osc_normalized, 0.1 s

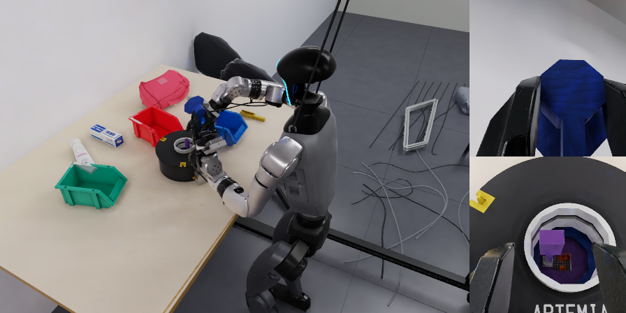R 369 27 137, 34 71 -62, 90 -43 0, 43. L 276 98 285, 30 -16 94, -43 -90 -1, 32. Camera -285 827 881, 40 -66 -64, -85 -52 0

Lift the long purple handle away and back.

[-0.001, 0.007, -0.004, 0.000, 0.000, 0.000, -0.03, -0.019, 0.002, -0.005, -0.014, -0.050, -0.006, 1.00]
